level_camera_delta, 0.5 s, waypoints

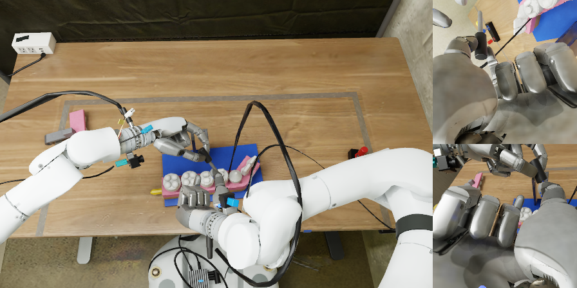R -26 763 272, -10 15 98, 81 -56 17, 29, tips -64 -145 227, -60 -183 228, -31 -146 129, -10 -149 126, 9 -156 117. L -27 766 327, 73 47 -49, 27 47 84, 14, tips -47 153 215, -47 177 217, -20 149 122, 1 151 118, 20 157 110. Camera 1036, 0 91 42, 100 0 0

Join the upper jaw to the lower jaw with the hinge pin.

R500500523501500499503t500499500i500501500r500500500 L500500500500500500486
